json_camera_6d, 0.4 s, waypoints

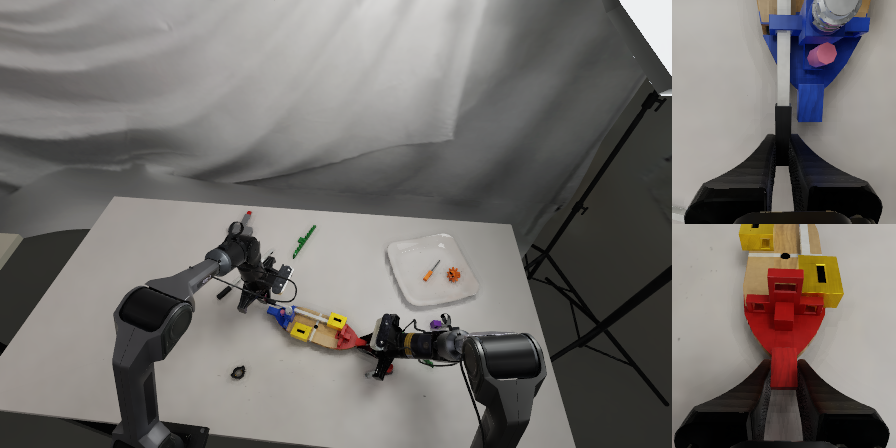R 71 307 906, -74 19 65, 34 -72 60, 18. L -193 199 959, 9 67 73, -35 71 -61, 10. Camera 919, 3 -64 -77
{"right": {"position": [0.071, 0.307, 0.906], "rotation": [-0.583, -0.665, -0.466, 0.339, -0.721, 0.604], "gripper": 0.018}, "left": {"position": [-0.193, 0.199, 0.959], "rotation": [0.934, 0.196, -0.299, -0.345, 0.714, -0.609], "gripper": 0.010}}

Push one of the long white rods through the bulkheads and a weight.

{"right": {"position": [0.071, 0.307, 0.905], "rotation": [-0.583, -0.666, -0.466, 0.340, -0.720, 0.605], "gripper": 0.004}, "left": {"position": [-0.176, 0.204, 0.956], "rotation": [0.931, 0.196, -0.308, -0.350, 0.718, -0.602], "gripper": 0.000}}
